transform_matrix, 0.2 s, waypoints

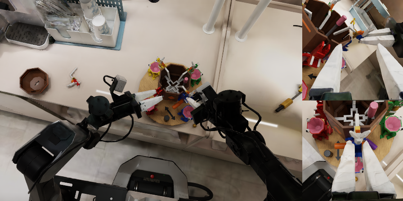R 405 -71 197, 53 52 -67, 70 -71 0, 9. L 385 51 222, 54 -84 -9, -56 -44 71, 50. Camera 164 24 935, 27 5 -96, 17 -99 0
right matrix: 0.478 0.699 0.531 0.405 0.464 -0.715 0.523 -0.071 0.746 -0.004 -0.666 0.197; gripper: 0.009
left matrix: 0.632 -0.556 0.540 0.385 0.331 -0.437 -0.837 0.051 0.701 0.708 -0.092 0.222; gripper: 0.050

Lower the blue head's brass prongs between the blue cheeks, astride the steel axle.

right matrix: 0.477 0.699 0.533 0.405 0.463 -0.715 0.524 -0.070 0.747 -0.003 -0.665 0.192; gripper: 0.000
left matrix: 0.632 -0.556 0.540 0.385 0.331 -0.437 -0.836 0.051 0.701 0.707 -0.092 0.222
